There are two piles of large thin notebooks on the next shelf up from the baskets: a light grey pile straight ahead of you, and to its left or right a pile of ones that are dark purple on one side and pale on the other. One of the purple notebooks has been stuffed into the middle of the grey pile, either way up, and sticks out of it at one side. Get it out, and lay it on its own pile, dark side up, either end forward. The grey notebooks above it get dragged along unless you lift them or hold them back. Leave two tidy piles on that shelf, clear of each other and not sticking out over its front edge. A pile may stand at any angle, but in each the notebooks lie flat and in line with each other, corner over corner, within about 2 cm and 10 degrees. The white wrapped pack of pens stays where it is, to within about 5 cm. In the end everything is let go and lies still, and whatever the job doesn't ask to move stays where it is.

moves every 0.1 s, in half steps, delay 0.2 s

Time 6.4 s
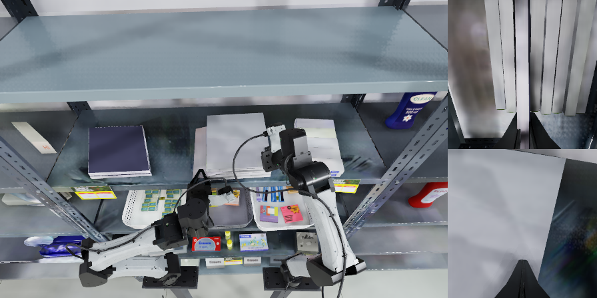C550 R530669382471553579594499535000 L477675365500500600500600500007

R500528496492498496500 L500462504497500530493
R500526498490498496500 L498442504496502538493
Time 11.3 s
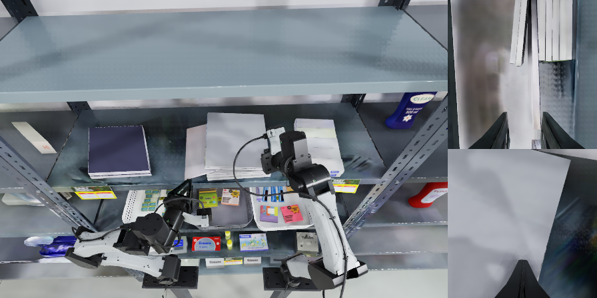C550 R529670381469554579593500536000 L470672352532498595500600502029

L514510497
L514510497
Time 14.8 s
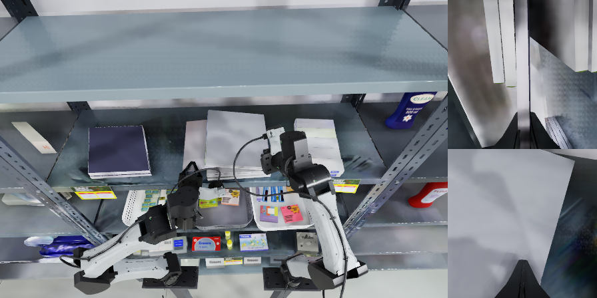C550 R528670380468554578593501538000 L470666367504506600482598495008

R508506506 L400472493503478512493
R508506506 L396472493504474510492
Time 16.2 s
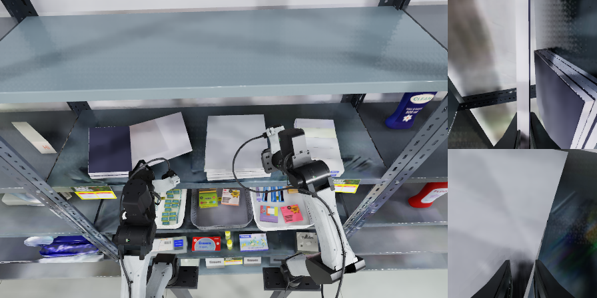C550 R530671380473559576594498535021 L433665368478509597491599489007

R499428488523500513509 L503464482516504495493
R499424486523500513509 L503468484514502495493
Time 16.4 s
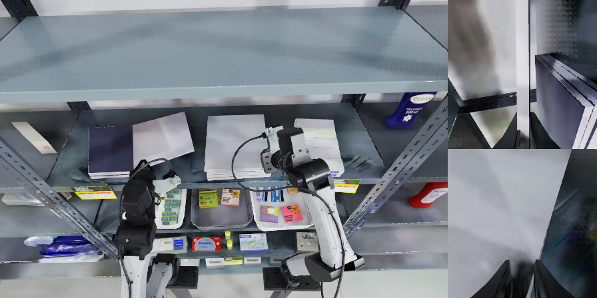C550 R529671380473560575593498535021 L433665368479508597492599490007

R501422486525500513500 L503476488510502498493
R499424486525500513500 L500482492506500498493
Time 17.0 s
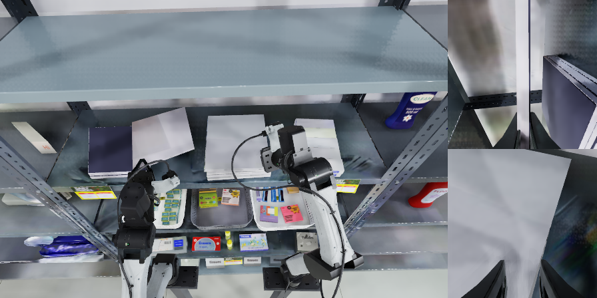C550 R529667379471559576593498536030 L433662366480504598494600495007

R504440490521502511500 L500492496
R504438490521502511500
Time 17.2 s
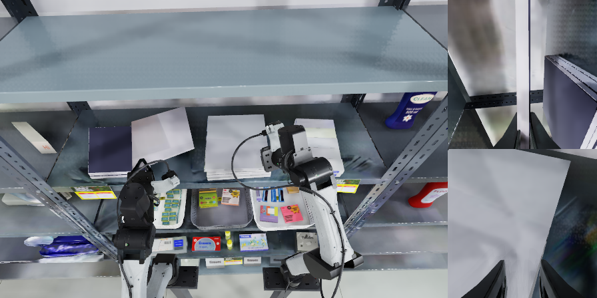C550 R529667379471559576593498536030 L433661366480503598494600496007

R504440490521502513500
R504450490519502511500
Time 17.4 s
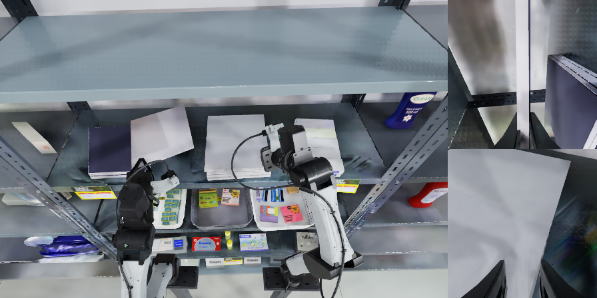C550 R529665379471557577593498536030 L433660366480502598494600497007

R504468492512500507500
R504478490508500504500
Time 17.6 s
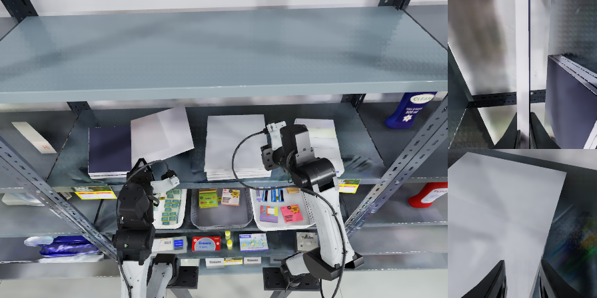C550 R529662379470553579593499536030 L434660366481502598494600497007

R502486494
R502494498
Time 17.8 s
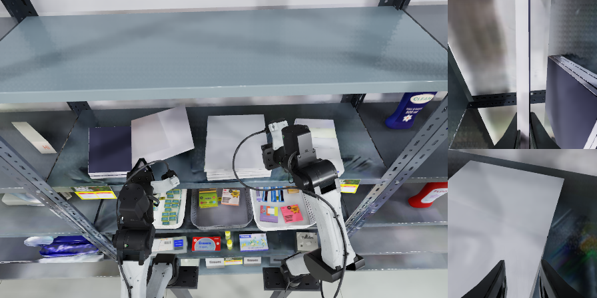C550 R529660378470551580593500536030 L434660366481502598494600497007

hold
hold
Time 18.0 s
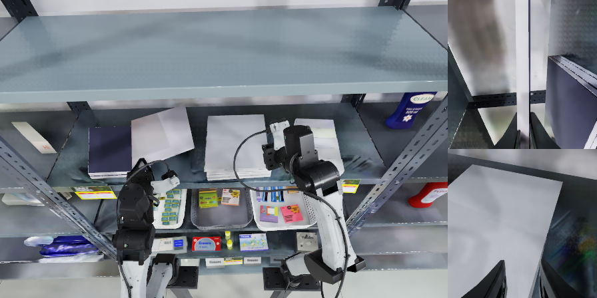C550 R529659377469550581593500536030 L434660366481502598494600497007

hold
hold
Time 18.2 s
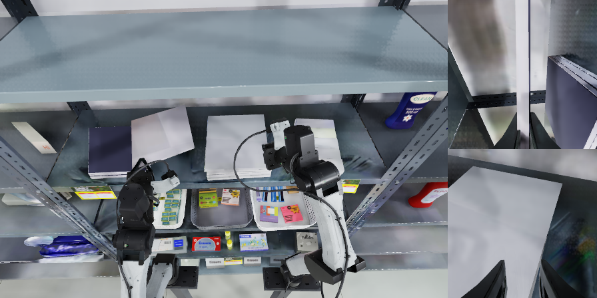C550 R529659377469549581593500536030 L434660366481502598494600497007

hold
L496498506505498480493
L493494510510496457493
L489488521517492429493
R498504500 L487480529524490409493
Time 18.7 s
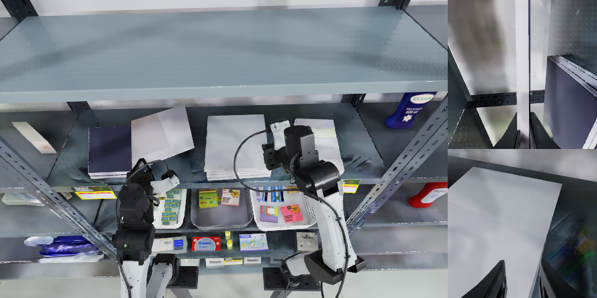C550 R529659377469549581593500536030 L434660366481502598501600498007

R498504500 L481474531527488397493
L481474529531488390493
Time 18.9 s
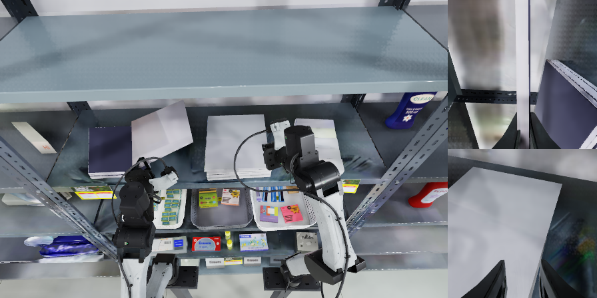C550 R529659377469549581593500536030 L433659368479503598520598502007

L483474523535488388493
L481476519536486386493
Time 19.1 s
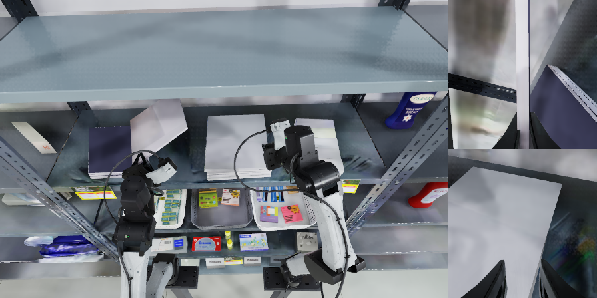C550 R529659377469550581593500536030 L432658371477503597544589508007

L478482509536486386493
L480484503539486388493
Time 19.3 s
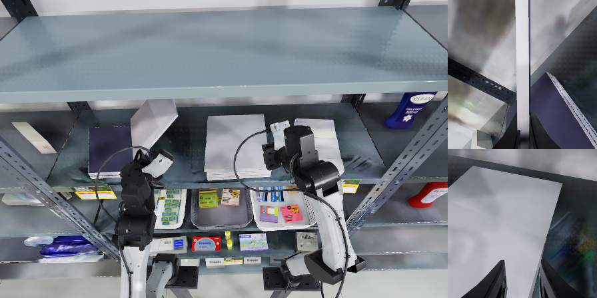C550 R529659377469550581593500536030 L431656373474502596566573516007

L482488497541488388493
L484488493541488390493
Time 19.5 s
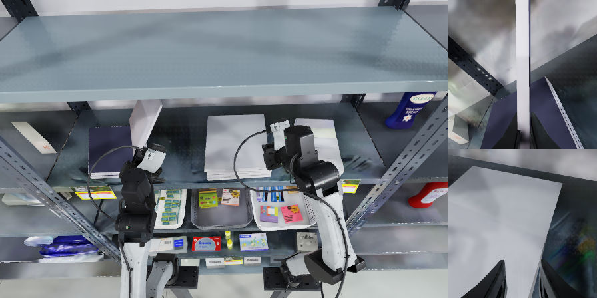C550 R529659377469550581593500536030 L430656373471502596583550524007

L484490491543488390493
L486492491543488392493
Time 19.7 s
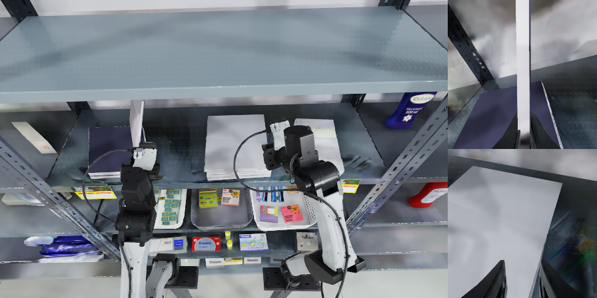C550 R529659377469550581593500536030 L428655373468502595592523531007

L486496491543488392493
L484496491545488394493
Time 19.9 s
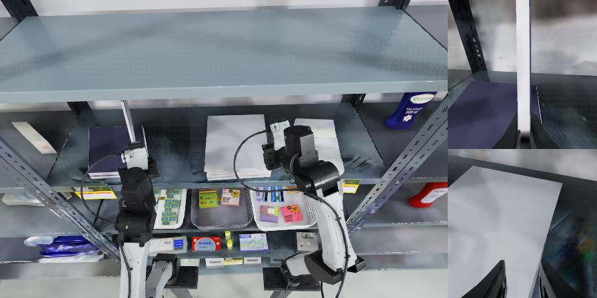C550 R529659377469550581593500536030 L427655372465501594594494535007

L484496491545488396493
L484498491545488398493
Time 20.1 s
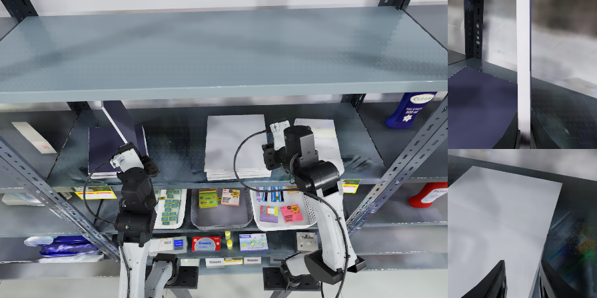C550 R529659377469550581593500536030 L426655372463501593587465535007

L486506491547488398493
L486512493549488399493
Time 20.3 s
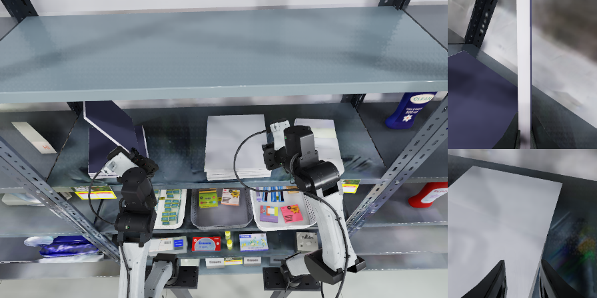C550 R529659377469550581593500536030 L425655371460501592573440533007

L486528495549488401493
L486548503545488404493
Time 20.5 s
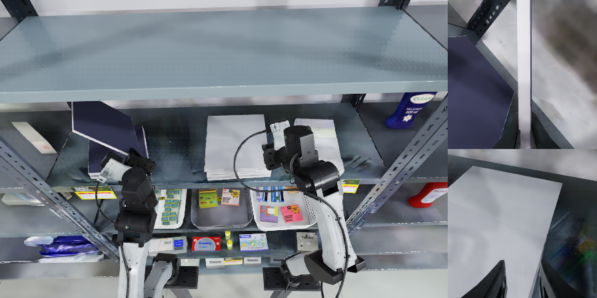C550 R529659377469550581593500536030 L424654370458500591553419525007

L489568513532492420493
L493572518523494437493
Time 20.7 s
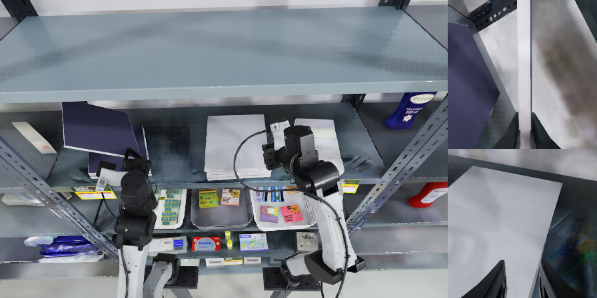C550 R529659377469550581593500536030 L423654368455497589529405512007

L497562514512496461493
L498552510505498478493
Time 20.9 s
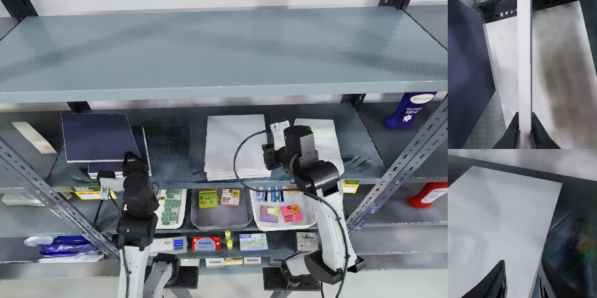C550 R529659377469550581593500535030 L422658369453499588510401504007

L500546508500498492493
L500546510496500498493
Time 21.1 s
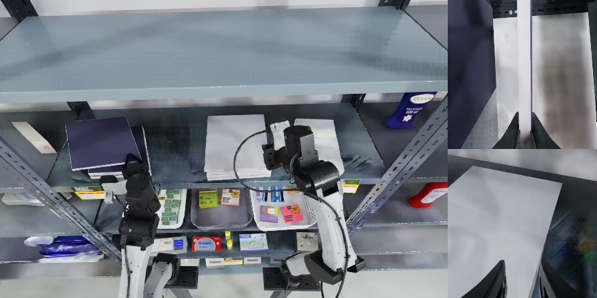C550 R529659377469550581593500535030 L422661369452499588500400499007

L501540512492500502493
L501536512490500504493
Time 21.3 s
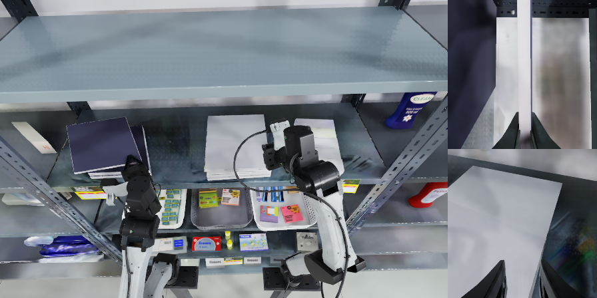C550 R529659377469550581593500536030 L422662369452498588497400496007

L501530512488500507493
L501530512488500509493
